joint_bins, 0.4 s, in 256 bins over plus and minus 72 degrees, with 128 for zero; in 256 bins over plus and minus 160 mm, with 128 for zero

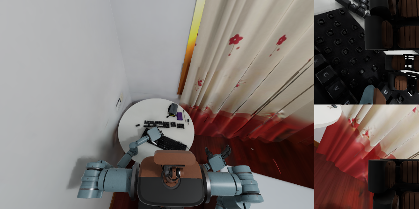R joints 88 -93 32 68 -98 -131 -38, 276 -411 142, 78 1 -62, -4 100 -2, 144, tips -79 -43 124, -125 -204 92, -100 -217 86, -14 -82 62, 6 -92 53. L joints -97 -85 -62 74 -108 -29 -51, 434 64 30, 24 19 -95, 81 -58 9, 17, tips -71 83 99, -70 111 106, -46 115 103, -12 82 61, 8 92 54. Camera -103 67 1176, 64 1 -77, 3 -100 1

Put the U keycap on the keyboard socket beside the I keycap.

128 128 128 128 128 128 128 253 128 128 128 128 128 128 128 128 128 128 128 128 128 128 128 128 128 128 127 128 128 129 53 128 126 130 127 131 130 124 139 133 128 128 128 128 128 128
